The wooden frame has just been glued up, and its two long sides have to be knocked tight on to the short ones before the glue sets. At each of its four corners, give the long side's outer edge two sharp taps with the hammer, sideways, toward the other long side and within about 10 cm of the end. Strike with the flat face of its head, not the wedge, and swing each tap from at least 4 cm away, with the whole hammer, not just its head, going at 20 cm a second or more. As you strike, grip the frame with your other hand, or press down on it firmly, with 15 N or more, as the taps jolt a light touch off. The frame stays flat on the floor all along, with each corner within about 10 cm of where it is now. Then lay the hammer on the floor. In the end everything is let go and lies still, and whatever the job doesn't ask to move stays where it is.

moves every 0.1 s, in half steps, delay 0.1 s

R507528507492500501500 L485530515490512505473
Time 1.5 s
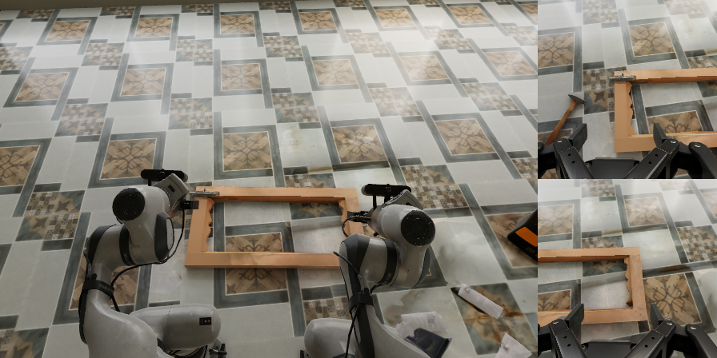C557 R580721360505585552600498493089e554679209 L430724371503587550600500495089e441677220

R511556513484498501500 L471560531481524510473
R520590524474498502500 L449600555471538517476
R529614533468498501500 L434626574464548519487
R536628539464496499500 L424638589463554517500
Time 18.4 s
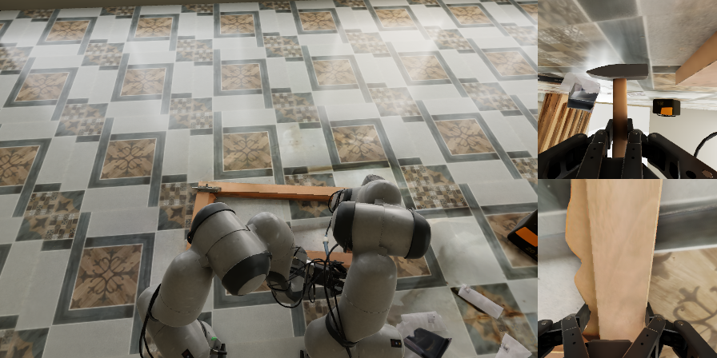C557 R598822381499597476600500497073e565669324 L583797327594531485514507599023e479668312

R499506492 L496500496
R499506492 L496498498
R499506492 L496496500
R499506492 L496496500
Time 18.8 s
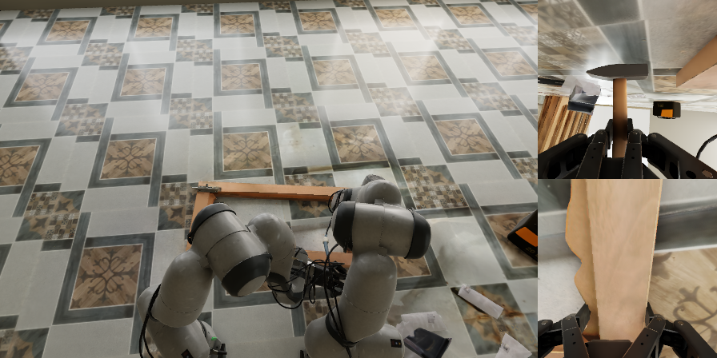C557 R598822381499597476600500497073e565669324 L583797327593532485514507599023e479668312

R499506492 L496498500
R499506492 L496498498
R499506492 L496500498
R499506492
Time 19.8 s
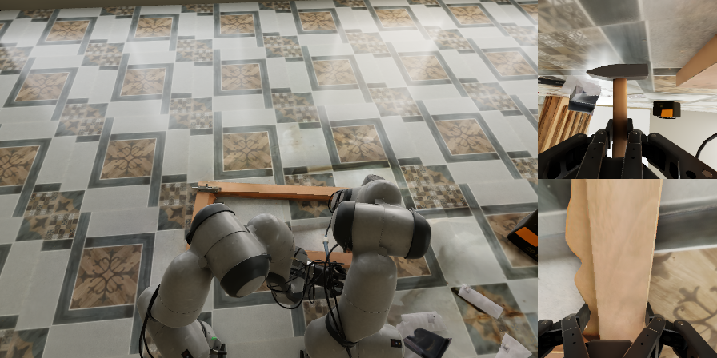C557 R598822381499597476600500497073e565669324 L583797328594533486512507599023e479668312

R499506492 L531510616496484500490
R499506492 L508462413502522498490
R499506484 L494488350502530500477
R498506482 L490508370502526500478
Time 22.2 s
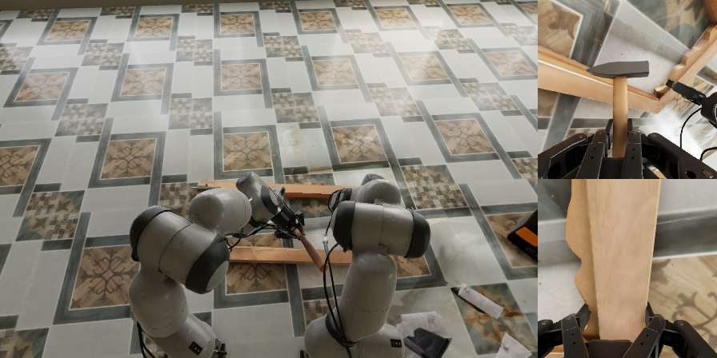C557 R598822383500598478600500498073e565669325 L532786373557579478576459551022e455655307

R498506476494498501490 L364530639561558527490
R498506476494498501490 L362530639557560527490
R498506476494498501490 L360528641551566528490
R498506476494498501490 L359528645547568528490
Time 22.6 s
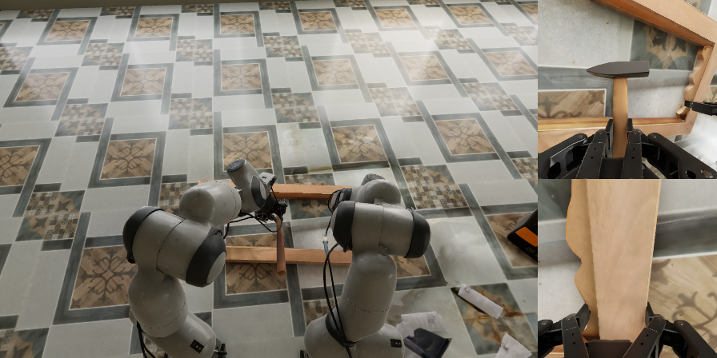C557 R598822383500598478600500498073e565669325 L509788393540591493592461509022e452656309

R498506476494498501490 L359526649539572529490
R498506476494498501490 L359526651533576529490
R498506476494498501490 L359524653525580530490
R498506476494498501490 L357524652519582532490
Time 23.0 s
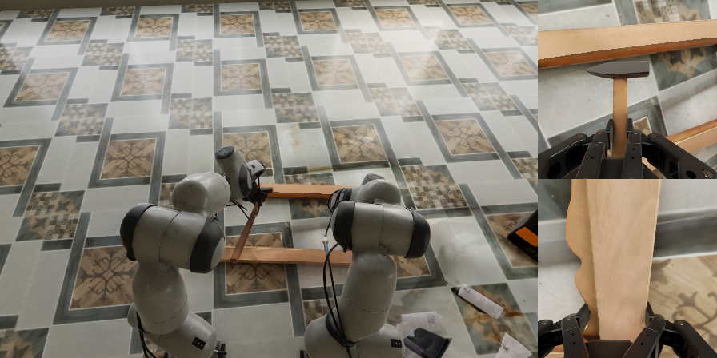C557 R598822383500598478600500498073e565669325 L490788410528596501593473474022e450658314

R498506476494498501490 L357524652513584533490
R498506476494498501490 L355524652511584533490
R498506476494498501490 L353524652511584533490
R498506476494498501490 L351524652509584535490
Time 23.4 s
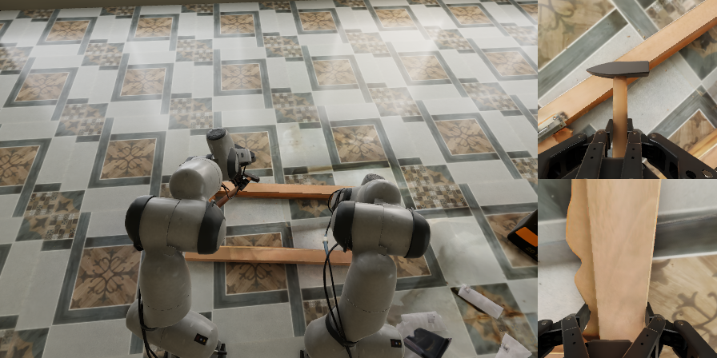C557 R598822383500598478600500498073e565669325 L470788429515599503577491437022e449663324

R498506476494498501490 L349526650509584535490
R498506476494498501490 L349526648509584535490
R498506476494498501490 L349528648509584535490
R498506476494498501490 L347532649509584535490
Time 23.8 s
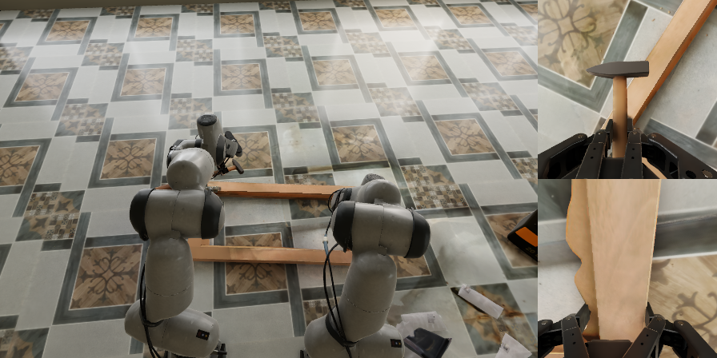C557 R598822383500598478600500498073e565669325 L449787449502600509546508412022e446670335

R498506476494498501490 L351550648509584535490
R498506476494498501490 L355568650511582533490
R498506476494498501490 L385602625509566527490
R498506476494498501490 L411630601506550522490
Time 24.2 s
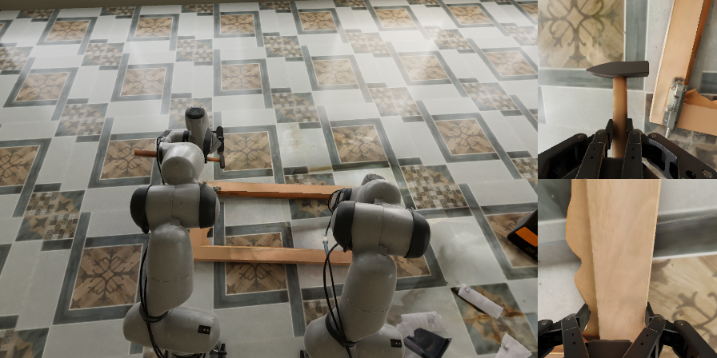C557 R598822383500598478600500498073e565669325 L425790469491598519503519402022e441682345

R498506476494498501490 L448614567501532514490
R498506476494498501490 L472584545499520510490
R498506476494498501490 L487548531499512508490
R498506476494498501490 L488524525501510506490
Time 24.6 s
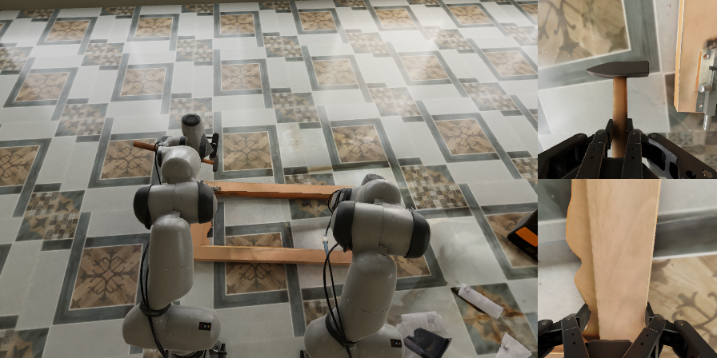C557 R598822383500598478600500498073e565669325 L420802474490597521492520402022e438691352

R498506476494498501490 L486516519501508506490
R498506476494498501490 L483520514499506506490
R498506476494498501490 L485524507498504504490
R498506476494498501490 L488524505
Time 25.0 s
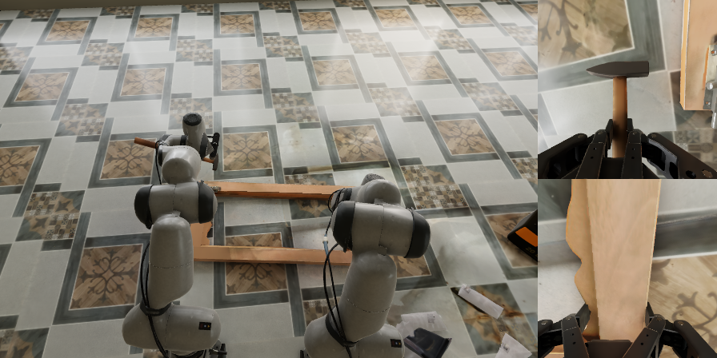C557 R598822383500598478600500498073e565669325 L420802477489597522489521403022e437693353

R498506476494498501490 L494516503
R498506476494498501490 L500506502
R498506476494498501490 L502498502
R498506476494498501490 L504494500
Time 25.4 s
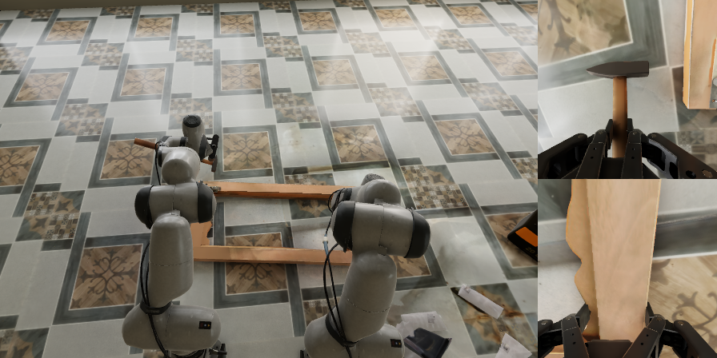C557 R598822383500598478600500498073e565669325 L418806477488597521488520403022e436695354

R498506476494498501490 L502494498
R498506476494498501490 L501496494
R498506476494498501490 L499498494
R498506476494498501490 L499498494
R498506476494498501490 L499498494
R498506476494498501490 L501498494
R498506476494498501490 L501498494
R498506476494498501490 L491500495502502502490
R498506476494498501490 L484500497506506501490
R498506476494498501490 L478516369474490500490
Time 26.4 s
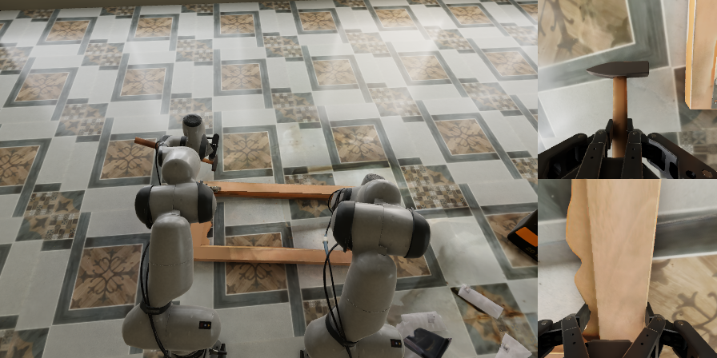C557 R598822383500598478600500498073e565669325 L419805478488597522487521403022e436695354

R498506476494498501490 L476532239442472499490
R498506476494498501490 L488522395480490500490
R498506476494498501490 L503498604534516501490
R498506478 L514482651544520500490
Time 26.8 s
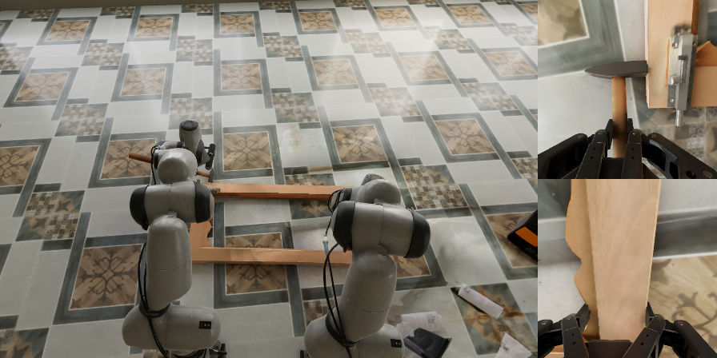C557 R598822383500597478600500499073e565669325 L415809463487599510491509401023e436690351

R498506478 L511482623532516499490
R498506478 L501490556514506501490
R498506478 L494484519504502502490
R498506478 L487512359464480501490
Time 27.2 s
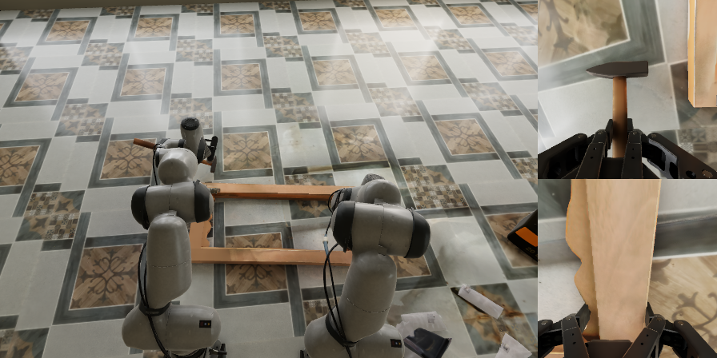C557 R598822383500597478600500499073e565669325 L417805477489596524485522404023e435693353

R498506478 L483540206426460501490
R498506478 L491528376472484501490
R498506478 L506498610534514501490
R498506480 L500500500500500500490
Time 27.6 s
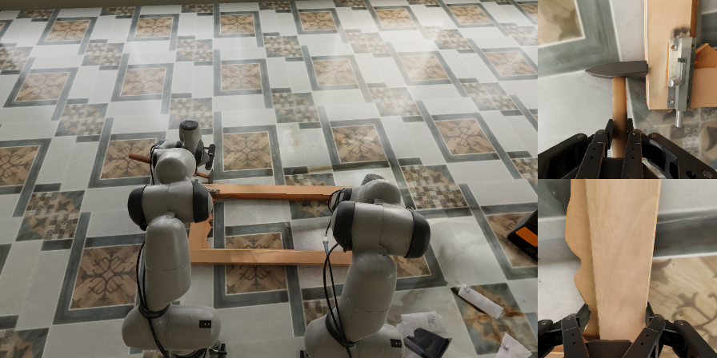C557 R598822383500597477600500500073e565669325 L415809461488599507492506401023e435689351

R498506480 L500500500500500500490
R498506480 L493506468490496501490
R498506480 L495496490
R498506480 L497494492
